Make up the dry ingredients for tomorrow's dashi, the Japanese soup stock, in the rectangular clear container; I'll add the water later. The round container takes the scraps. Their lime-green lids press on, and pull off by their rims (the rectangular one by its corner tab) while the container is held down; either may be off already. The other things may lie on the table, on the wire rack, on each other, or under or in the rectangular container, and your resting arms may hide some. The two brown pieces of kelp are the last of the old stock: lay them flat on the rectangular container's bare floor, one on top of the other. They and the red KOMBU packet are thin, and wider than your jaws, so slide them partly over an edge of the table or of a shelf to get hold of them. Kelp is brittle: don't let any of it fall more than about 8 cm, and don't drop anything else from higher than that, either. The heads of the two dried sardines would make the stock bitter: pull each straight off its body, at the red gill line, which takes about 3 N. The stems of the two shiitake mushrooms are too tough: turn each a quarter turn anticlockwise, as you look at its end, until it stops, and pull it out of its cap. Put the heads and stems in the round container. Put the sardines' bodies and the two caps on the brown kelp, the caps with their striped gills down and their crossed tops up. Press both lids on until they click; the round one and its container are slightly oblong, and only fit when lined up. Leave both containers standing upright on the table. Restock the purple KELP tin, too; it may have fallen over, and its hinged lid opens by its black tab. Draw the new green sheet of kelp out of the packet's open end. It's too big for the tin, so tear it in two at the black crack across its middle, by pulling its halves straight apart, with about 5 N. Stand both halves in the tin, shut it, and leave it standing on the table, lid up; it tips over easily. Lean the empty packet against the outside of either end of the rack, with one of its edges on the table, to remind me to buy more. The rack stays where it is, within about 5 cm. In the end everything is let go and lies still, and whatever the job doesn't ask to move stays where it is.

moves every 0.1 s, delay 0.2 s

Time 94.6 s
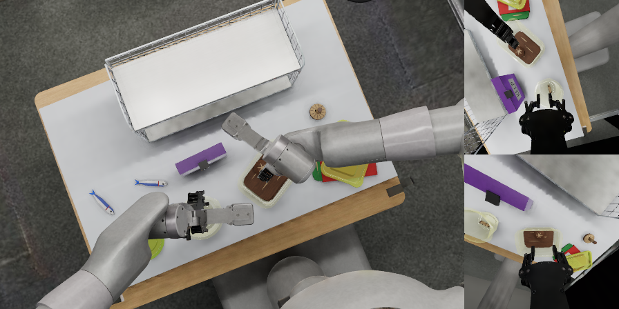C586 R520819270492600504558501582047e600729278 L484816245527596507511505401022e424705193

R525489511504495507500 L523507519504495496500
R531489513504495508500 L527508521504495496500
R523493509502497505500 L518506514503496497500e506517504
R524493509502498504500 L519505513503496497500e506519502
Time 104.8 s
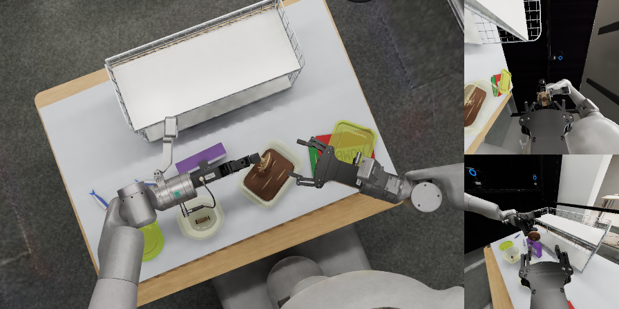C586 R527783270406511531531500595062e647721257 L511782273593501537501400500011e442747178

R491498494501500504500
R493498495501500503500
R494498496500500503500
R493497496500500503500
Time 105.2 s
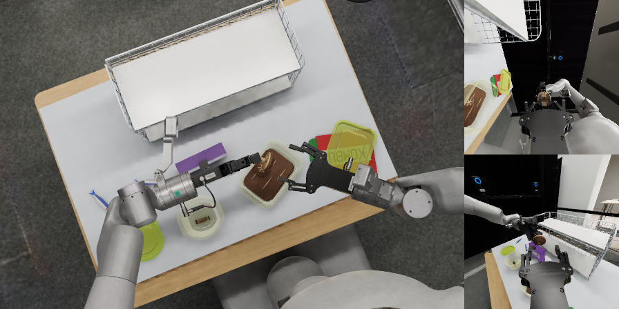C586 R524782268405504532532500595062e644726257 L511782273593501537501400500011e441745179

R493498497501500503500
R494498497
R496499498 Le496495503
R498499499 Le496495503
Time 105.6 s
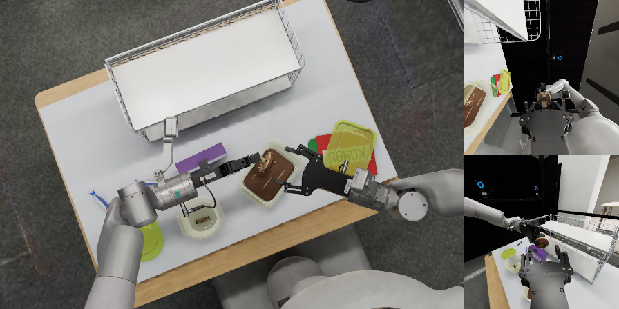C586 R521782267405501532532500595062e642728257 L511782273593501537501400500011e440745179

hold
hold
hold
hold
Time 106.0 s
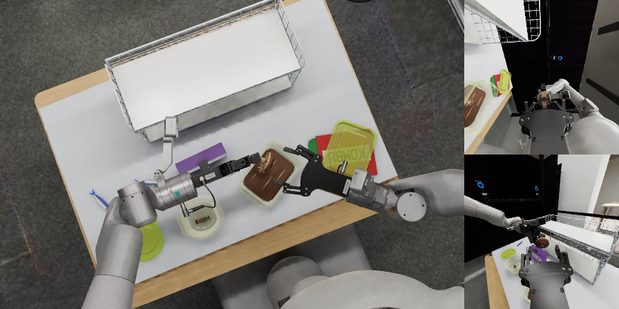C586 R521782267405500532532500595062e642728257 L511782273593501537501400500011e439744180

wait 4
R493500501500502501500
R487499503500503501500
R488500501
R491500502500502500500
R492501503
R491500501
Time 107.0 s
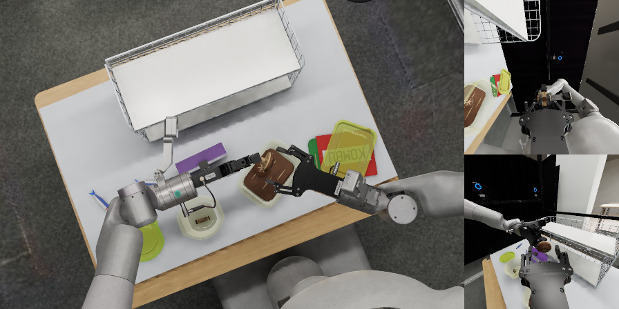C586 R517781267406499534534501594062e640731258 L511782273593501537501400500011e439744180

R493501503500501500500
R493500504
R493500504
R494500504
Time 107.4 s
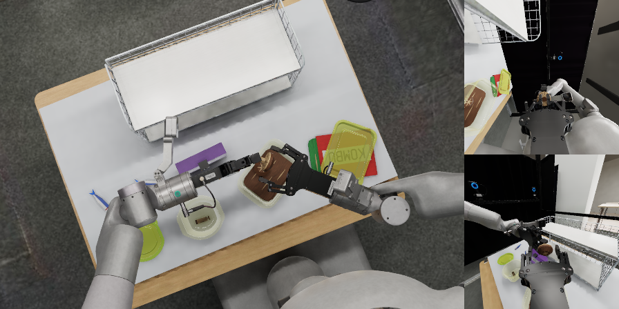C586 R514781267407499536536501593062e637733258 L511782273593501537501400500011e439744180

R497500503500501500460
R499500502500500500460
R500500502500500500460
R500500499500500500461
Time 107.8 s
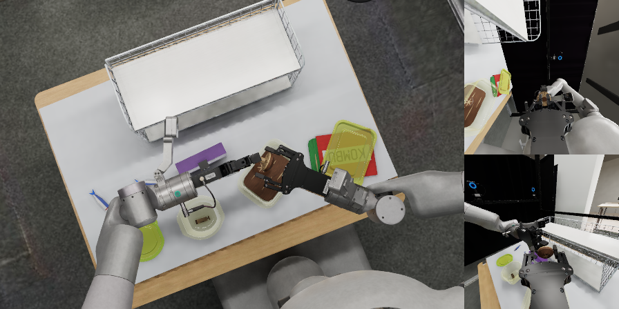C586 R512781268407499536536501593050e636734259 L511782273593501537501400500011e439744180

R500500499500500500461
R500500499500499500461
hold
hold
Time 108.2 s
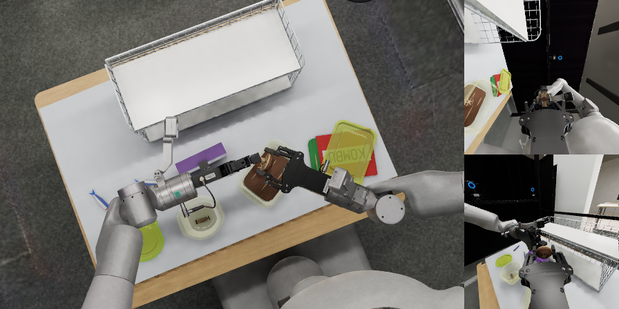C586 R512781269407499537537501593040e636734259 L511782272593501537501400500011e439744180

hold
hold
hold
R500500500508500497490
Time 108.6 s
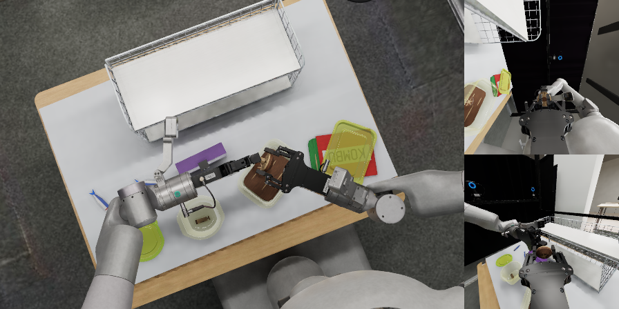C586 R512781269407499537537501593040e636734259 L511782272593501537501400500011e439744180

R500500500515500494490
R500500500518500493490
R500500500518500493490
R500500500517500493490
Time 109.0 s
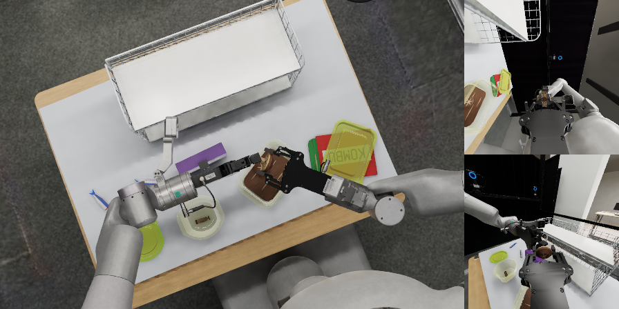C586 R512781269407499536536485592040e636734259 L511782273593501537501400500011e439744180

R500500500518501493490
R500500500518501493490
R499500500517500493490
R499499500518500493490 Le496495503
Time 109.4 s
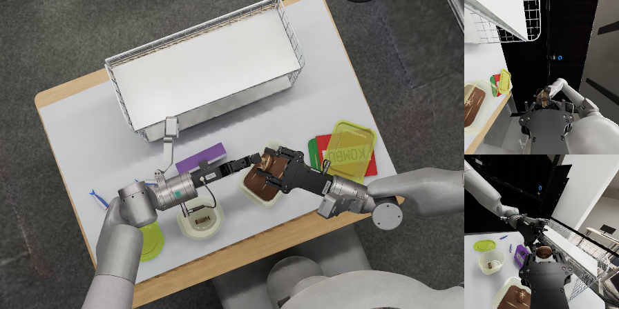C586 R512781269407499536533457584040e636734259 L512782273593501537501400500011e439744180

R500499500518500494490e502502496 Le496495504
R500499499517500494490e503502496
R501501499517500493490
R500500499518500493490
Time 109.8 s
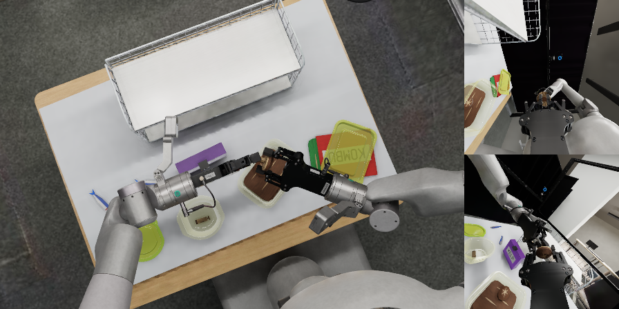C586 R512781269407499536527433569040e636733259 L511782273593500537500400500011e439743181

R500499500518500493490
R500499500517500494490
R500499500518500494490
R500500500518500493490
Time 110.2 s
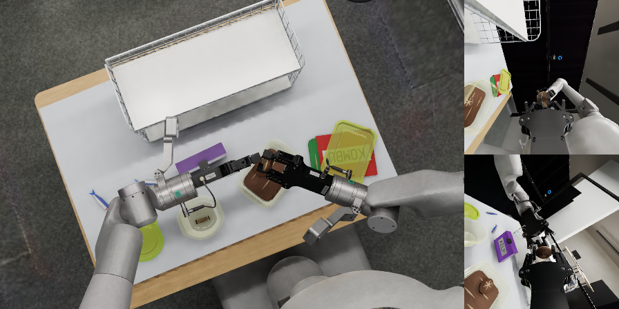C586 R512782269407500536519415548040e636733259 L512782273593501537501400500011e439743181

R500500501518500493490
R500499501518500493490
R499499501518500494490
R499499501518500494490e500501499
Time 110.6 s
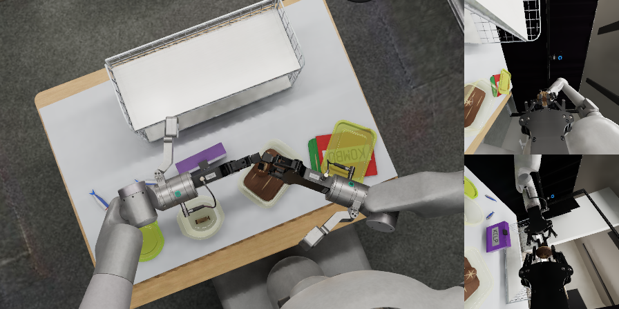C586 R512782269406500535510404527040e636733260 L512782273593501537501400500011e438743181

R499500501518501493490e500501499 Le497496503
R501500501517501493490 Le497496503
R501500500517500494490
R500499502510500497490
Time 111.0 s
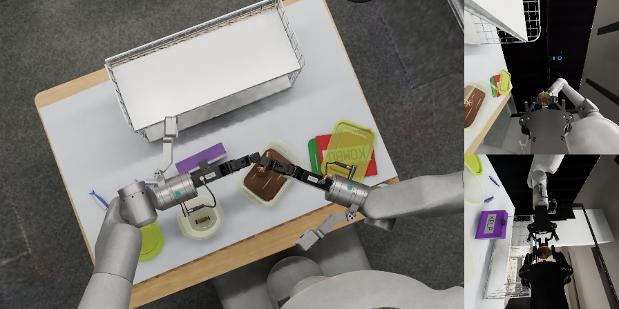C586 R512782268406500535499400497040e635733261 L512782273593501537501400500011e438742181

R500499502503500499490
R502499500 L497500501
R505499499 L495500501
R506500499 L494501502
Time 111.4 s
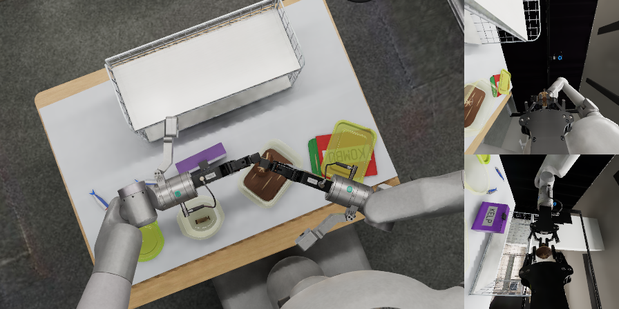C586 R512782268406500535495401485040e635732262 L512782273593500537500400500011e438741182

R508501500 L492502504
R507500499 L493501503
R507499498 L494501502
R504499498 L497501501
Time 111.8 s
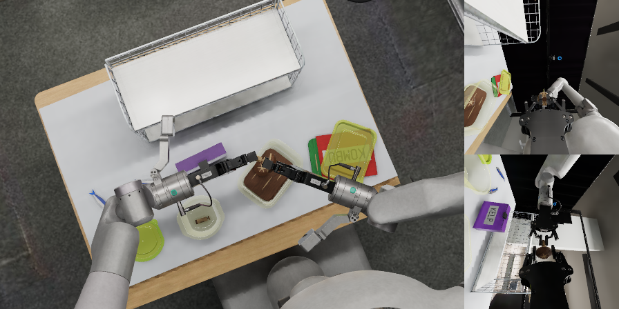C586 R514782268406500535494401485040e636731261 L509782273593500537500400500011e437741182

hold
hold
hold
hold
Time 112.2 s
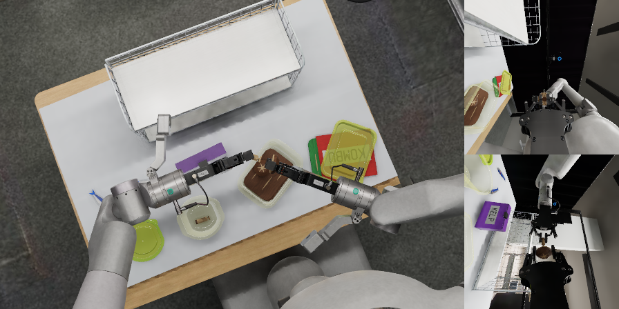C586 R515782267406500535494401485040e637730261 L508782274593501537501400500011e437740182

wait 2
R501507500501497493490 L496506494499501507491
R502514498503493486490 L491513488497502515491
R503513501504491484490 L486514486496502518491
R502512502504491484490 L486513486497502518491
R502511503504491484490 L487513486497502518491
R501511502504491484490 L487512487496502518491
